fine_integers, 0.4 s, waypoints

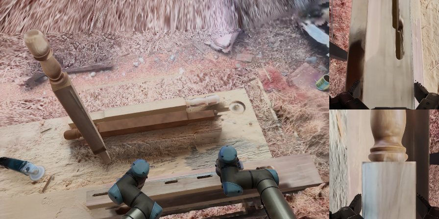R 429 -291 115, 0 -3 -100, -100 2 0, 87. L 434 166 127, 1 26 -97, 100 -1 0, 87. Camera 0 -1 1483, 55 -4 -83, -16 -99 -5
42880,-29133,11459,21873,-22222,321,8717,43384,16639,12669,-20946,-20694,-2807,8741

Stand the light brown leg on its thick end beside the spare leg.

42947,-29120,10274,21881,-22226,344,8349,43480,16820,11512,-20935,-20678,-2794,8360
